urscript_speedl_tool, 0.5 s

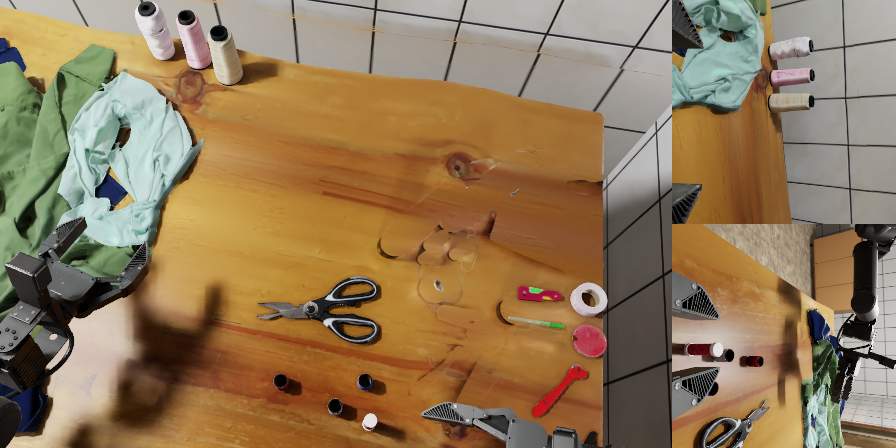R 126 832 68, -92 35 20, 22 1 98, 46. L -341 825 375, 35 26 90, 93 3 -37, 108. Camera 949, 0 91 42, 100 0 0

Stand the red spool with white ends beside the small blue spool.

speedl(in_tool([0.002, 0.000, -0.001, 0.00, 0.00, 0.00]), a=5) # right
rq_move(146) # right
speedl(in_tool([0.000, 0.000, 0.000, 0.00, 0.00, 0.00]), a=5) # left
rq_move(0) # left
